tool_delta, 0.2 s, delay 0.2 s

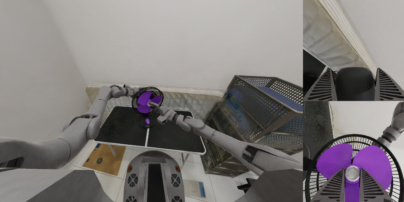R -10 503 576, -75 8 66, -16 -98 -6, 41. L -86 492 754, 51 50 70, 55 -81 18, 119. Base. Camera 811, 0 62 78, 100 0 0

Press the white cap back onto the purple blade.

R501498498500500500524 L504503476500501500501 B500500500
